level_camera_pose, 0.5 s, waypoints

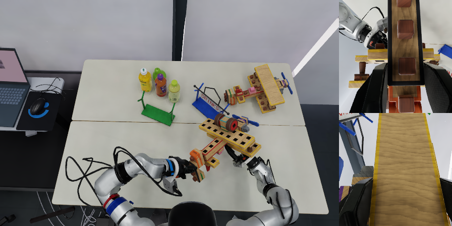R 240 876 306, -65 -5 76, -75 -15 -65, 63. L 68 802 185, 74 64 20, -61 52 60, 31. Camera 1048, -1 90 44, 100 2 0
R560719326435495576425485435063 L517700296574564520439552560031

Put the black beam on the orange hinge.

R559719326433495574427485433048 L518700298574564520439552559017
